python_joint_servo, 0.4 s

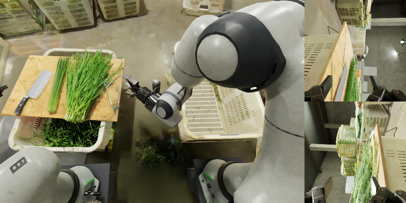R joints 21 44 12 -136 164 94 -101, 483 113 66, 69 72 -2, 3 -6 -100, 72. L joints 53 72 23 -66 -88 71 50, 486 760 65, 71 -69 -15, 12 -9 99, 71. Camera 69 0 711, 40 -4 -92, -4 -100 2
right.servo_j([0.375, 0.770, 0.211, -2.369, 2.860, 1.647, -1.765])
right.gripper.move(0.072)
left.servo_j([0.918, 1.259, 0.397, -1.156, -1.528, 1.233, 0.873])
left.gripper.move(0.071)

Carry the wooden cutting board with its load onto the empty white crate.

right.servo_j([0.055, 0.999, 0.507, -2.256, 2.887, 1.708, -2.002])
right.gripper.move(0.066)
left.servo_j([1.015, 1.456, 0.322, -0.920, -1.594, 1.213, 0.824])
left.gripper.move(0.066)
